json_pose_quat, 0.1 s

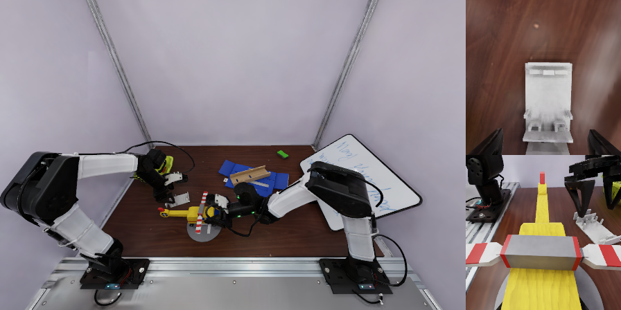R 164 100 76, 0 94 -35, 100 0 -1, 44. L 284 287 52, 12 -30 -95, -94 -34 -1, 77. Camera -171 0 651, 78 1 -63, 0 -100 -1
{"right": {"position": [0.164, 0.100, 0.076], "rotation": [0.406, -0.582, -0.579, -0.402], "gripper": 0.044}, "left": {"position": [0.284, 0.287, 0.052], "rotation": [0.088, 0.807, -0.568, 0.137], "gripper": 0.077}}

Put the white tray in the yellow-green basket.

{"right": {"gripper": 0.000}, "left": {"position": [0.281, 0.284, 0.051], "rotation": [0.098, 0.803, -0.571, 0.138]}}
